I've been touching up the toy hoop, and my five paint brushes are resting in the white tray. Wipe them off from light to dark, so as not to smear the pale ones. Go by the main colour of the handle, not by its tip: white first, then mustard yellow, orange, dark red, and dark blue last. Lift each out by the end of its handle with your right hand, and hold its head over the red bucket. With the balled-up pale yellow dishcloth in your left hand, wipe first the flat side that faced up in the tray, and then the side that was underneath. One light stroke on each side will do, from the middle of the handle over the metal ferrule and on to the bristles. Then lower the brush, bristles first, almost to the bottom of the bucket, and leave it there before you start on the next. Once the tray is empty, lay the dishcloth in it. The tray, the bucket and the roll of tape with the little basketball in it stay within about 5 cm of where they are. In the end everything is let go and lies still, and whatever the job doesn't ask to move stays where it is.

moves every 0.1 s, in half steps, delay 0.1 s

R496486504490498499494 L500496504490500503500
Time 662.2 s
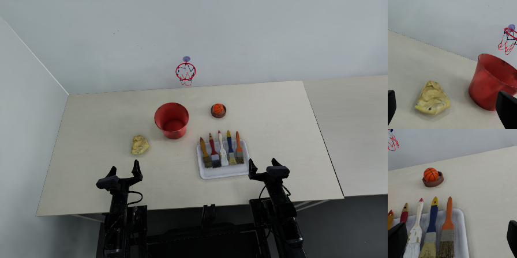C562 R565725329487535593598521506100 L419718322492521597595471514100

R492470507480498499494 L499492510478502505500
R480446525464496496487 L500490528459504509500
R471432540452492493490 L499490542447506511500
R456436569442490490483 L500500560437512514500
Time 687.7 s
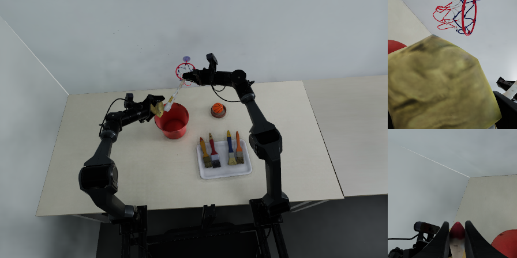C562 R484682410408525529534587535014 L452706389564541564541410516085

R498506494 L494500494
R499506492 L500500496
R499504492
R498502494
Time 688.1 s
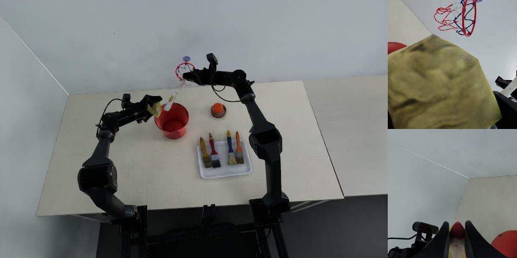C562 R484682410408525530535587535014 L449706389565541564541410515085

R498502494
R498502496
hold
hold
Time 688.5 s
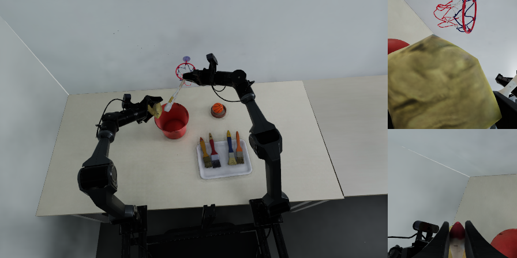C562 R484682410408525529534587535014 L450706388566541563541410515085

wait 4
L493492486
L484484469
R490504497506500492490 L474470442
R480508495513500485490 L469458422
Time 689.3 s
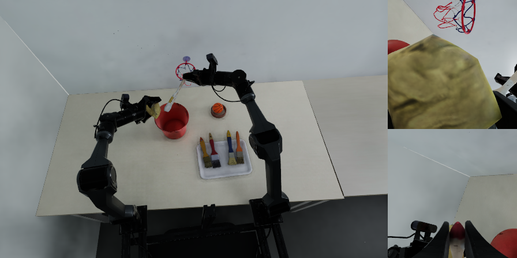C562 R484682410408525529535587535014 L448704386566541563542410514085

R461514490524502473490 L474450406498494498490
R447516487532504466490 L482448399496488500490
R435516486541506458490 L499452396496480500490
R433508486547506455490 L510458398494474502490
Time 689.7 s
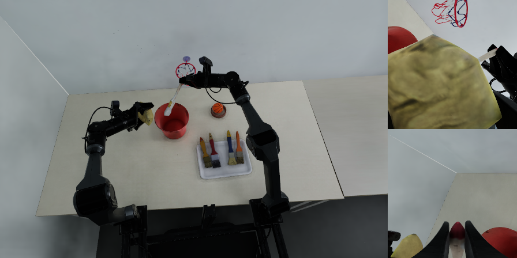C562 R478688408412536531547577543014 L443695371563541566542410516085

R433502488551508453490 L513470419494472502490
R435500488551510453490 L512478439494474502490
R435506490551510455490 L506492466496482500490
R434514492549508455490 L501500486498488498490
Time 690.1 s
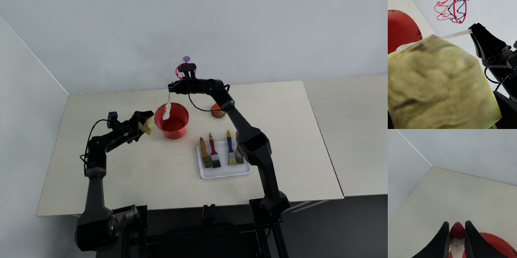C562 R466691404425551543565548559014 L446689358555544571541412522085

R436540494545508457490 L498502498498492498490
R440566494541508458490
R450584495532506468490
R458592495526504476490
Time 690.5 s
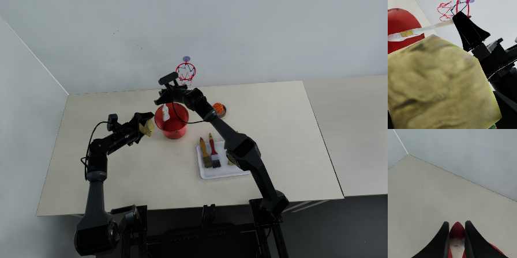C562 R457698401438557555574519564014 L446689357553544572540412525085

R468586496517502483490
R478574503515502491490
R484556505510500497490
R486544505508500501490
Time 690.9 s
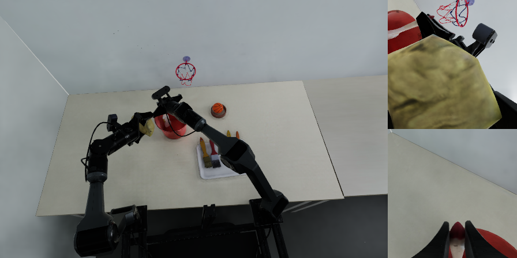C562 R451716399448560560577503564014 L446689357552544573540412525085

R488522503508498502490
R488504501508498502490
R488492499506496502490
R488488499506496502490
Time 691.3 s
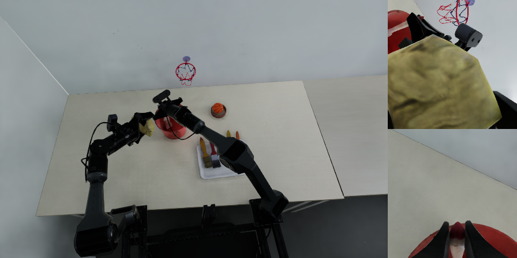C562 R451722399449560561578502563014 L446689357552544573539412525085

R488488499506496502490
R488488499506496502490
R490488499506498502490
R492488501
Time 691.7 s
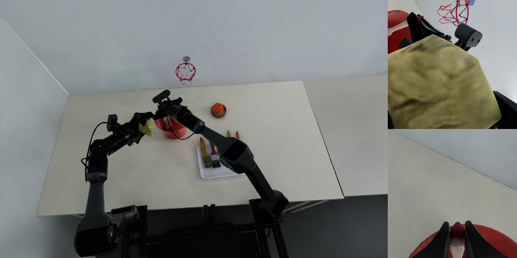C562 R451721399448559562577502563014 L446689357552544573540412525085

R496492500
R498496500
hold
hold
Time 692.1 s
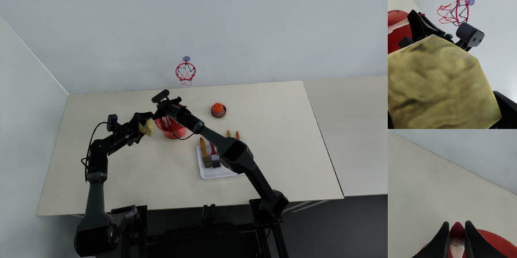C562 R450720400447558562577501564014 L446689357552544573540412525085

R502500500500500500522
R500500500500500500522
R502502500500500500516
hold
